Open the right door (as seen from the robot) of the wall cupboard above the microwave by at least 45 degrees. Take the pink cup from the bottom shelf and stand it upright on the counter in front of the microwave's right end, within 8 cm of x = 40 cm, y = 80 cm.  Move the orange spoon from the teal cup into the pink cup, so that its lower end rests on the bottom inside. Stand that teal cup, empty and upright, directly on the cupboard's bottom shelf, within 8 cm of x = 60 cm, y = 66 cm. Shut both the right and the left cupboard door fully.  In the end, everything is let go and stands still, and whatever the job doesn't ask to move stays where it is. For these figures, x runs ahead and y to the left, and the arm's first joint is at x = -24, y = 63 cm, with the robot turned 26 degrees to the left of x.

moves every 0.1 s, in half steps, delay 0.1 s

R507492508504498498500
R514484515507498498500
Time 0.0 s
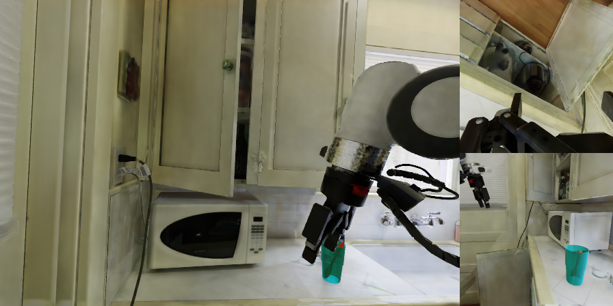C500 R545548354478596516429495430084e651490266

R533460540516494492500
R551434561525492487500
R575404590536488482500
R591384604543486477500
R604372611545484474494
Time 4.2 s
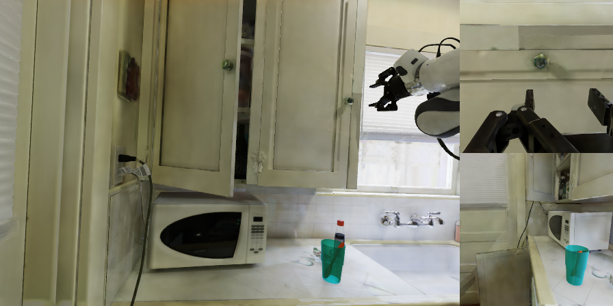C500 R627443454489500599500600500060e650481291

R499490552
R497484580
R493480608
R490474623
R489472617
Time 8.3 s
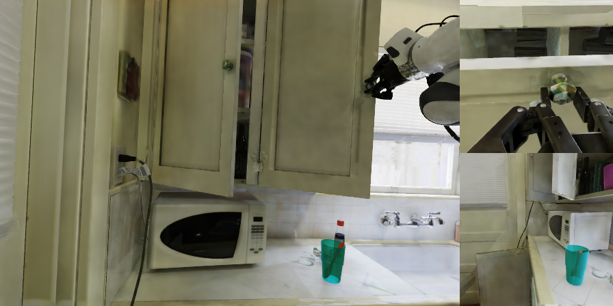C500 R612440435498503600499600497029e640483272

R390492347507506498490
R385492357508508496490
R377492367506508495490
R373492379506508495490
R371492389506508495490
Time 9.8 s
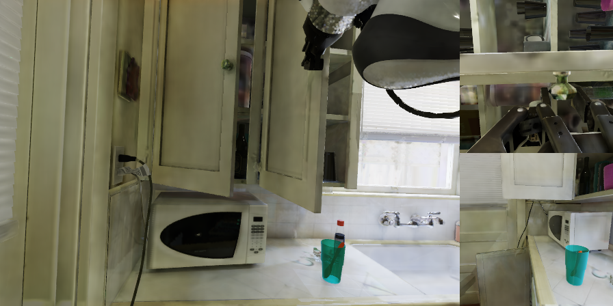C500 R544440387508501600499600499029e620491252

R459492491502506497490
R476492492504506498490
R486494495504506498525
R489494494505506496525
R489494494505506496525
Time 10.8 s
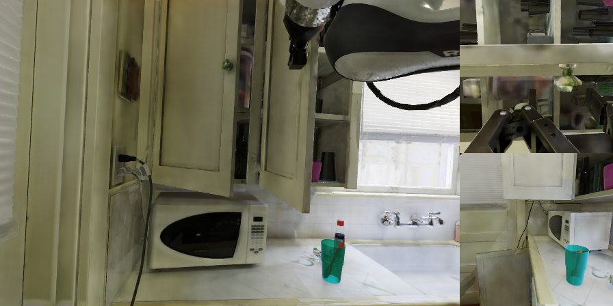C500 R537438385511500599500600500054e614490254

R502504501
hold
hold
hold
hold
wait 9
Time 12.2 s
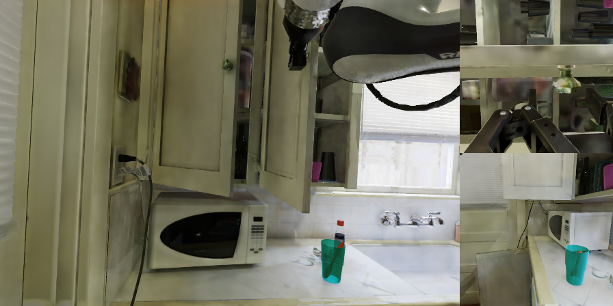C500 R537438385512500599500600500054e614490254

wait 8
R501500486
R502500471
R512502434
R522502401500500503500
R560510407496494515500
R597520425492488527500
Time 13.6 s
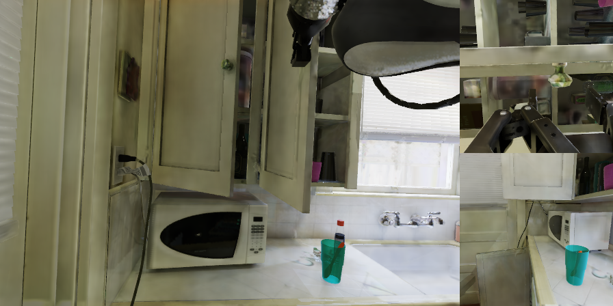C500 R538439377510501599497600499054e618493251

R637532471486482542509
R658544507483476552509
R649558542483478560512
R634568561480484563500
R605582587476496565507
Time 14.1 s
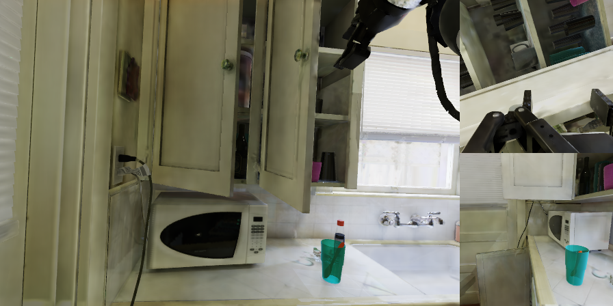C500 R564444375498514599468594486066e638500245

R582588607473508565500
R562592630470518565505
R552590647469526564500
R550586663467532563505
R550584673467534563500
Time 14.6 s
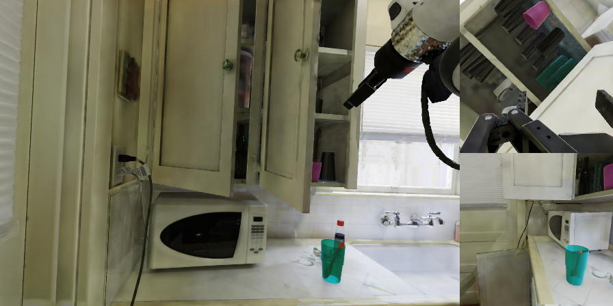C500 R580464396495534594431567472073e642498249

R550580676467534563505
R550574679467534563500
R551568681466534562505
R549566683467532560500
R542556680473528549500
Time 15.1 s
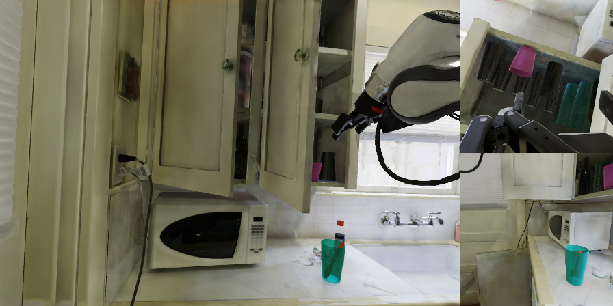C500 R590486425495556583406525477081e633485266

R536546675477524540500
R523534668483516525500
R511526664488512516500
R504520664490506507500
R501518664493502502500
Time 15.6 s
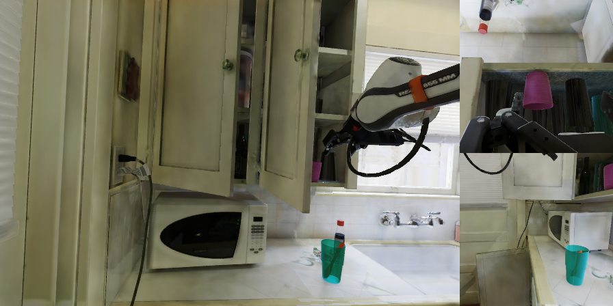C500 R596500452491568573401500488082e628476291

R503514658494500498500
R506512648495498496500
R506502618496498495500
R507492590499498494500
R507482558
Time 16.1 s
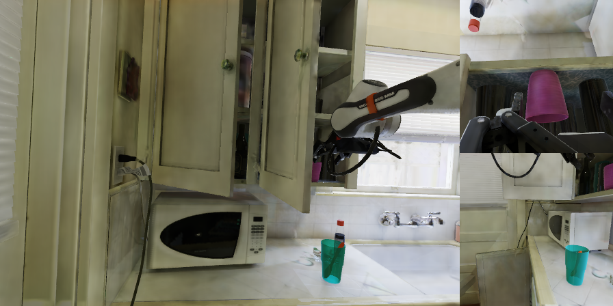C500 R596508475491572569401498489082e621476314

R509474534
R511472518
R512474511
R513476510
R513480510
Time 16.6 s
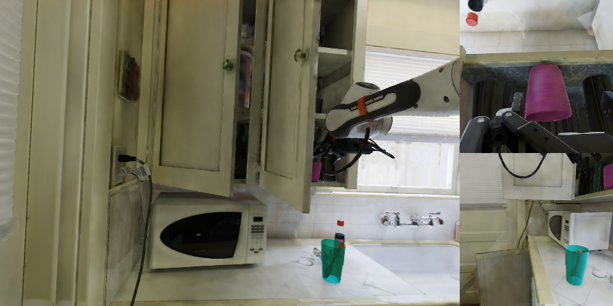C500 R595508480491572569401499489082e619477319

R511484508
R507490508
R501496506
hold
hold
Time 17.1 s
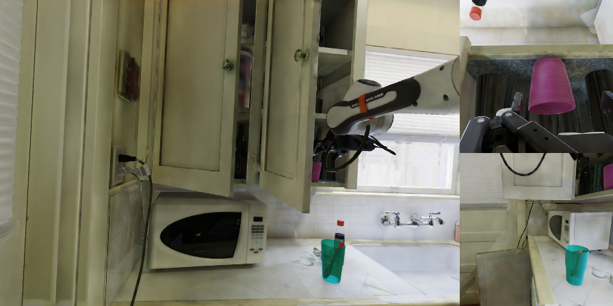C500 R597505481492572569401500488082e619477320

hold
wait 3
R500504510
R497510520
R494522548
R492534574
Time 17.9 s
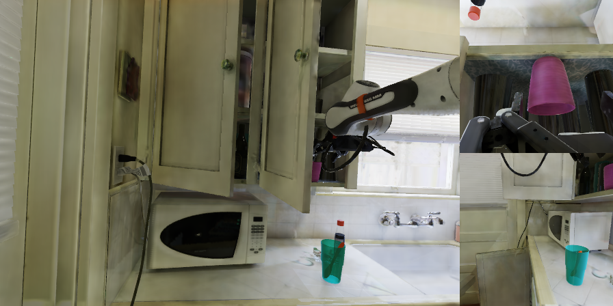C500 R596506482491572569401500488082e618478322

R490540586
R492542590
R494538588
R499534584
R503524572
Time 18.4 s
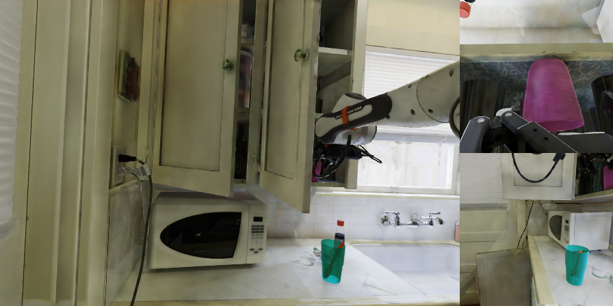C500 R593514493491573567401499487082e614482333

R507518560
R509506542
R508498529
R511494518504502501460
R510492513504502501460
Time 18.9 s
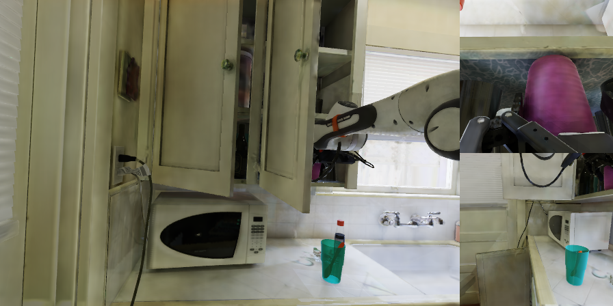C500 R592518501492573568401500488081e611485340

R512496511504502501460
R513498510503502500460
R510500510503502500460
R505500506503500500460
R499500504502500501460
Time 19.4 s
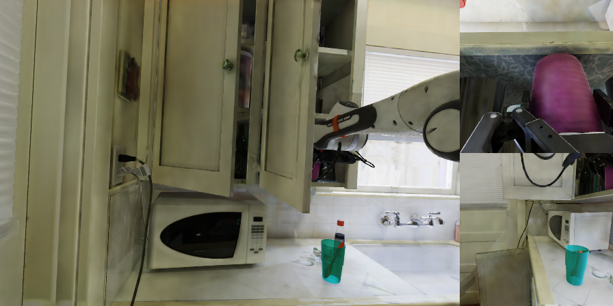C500 R594517502492572569401500488067e611486341

hold
hold
hold
hold
R501488496
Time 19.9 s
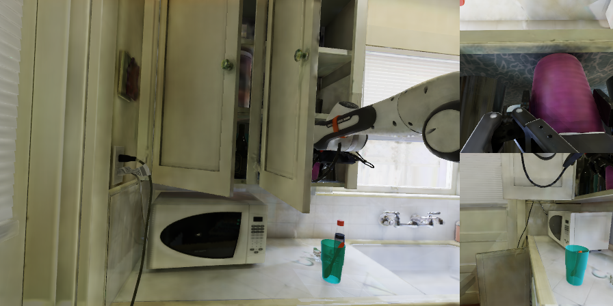C500 R594517502492572569401500488067e612486341

R500478493
R502470491
R502466487
R502476487
R502486484
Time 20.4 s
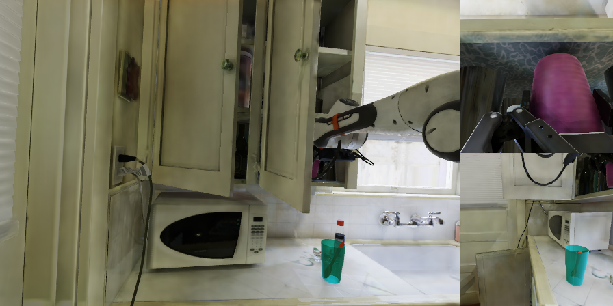C500 R593513503492571570401500488067e612486341

R502494484
R502500484
R502500484
R502500484
R502498487
